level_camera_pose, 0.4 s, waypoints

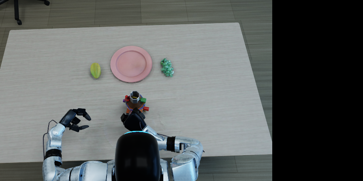R -32 977 267, -16 93 33, -93 -25 26, 13, tips -51 72 118, -48 92 125, -62 41 42. L -238 942 229, 87 47 -16, 17 2 98, 22, tips 6 72 131, 6 99 128, 45 43 58. Camera 1082, -1 92 38, 100 1 0
R492744317484593533407475526013t500500500i500500500m500500500 L441735307587547484517502598022t500500500i500500500m500500500

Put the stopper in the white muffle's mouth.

R492744319485593533407475526000 L441735307587547484517502598028t500501500i500499500
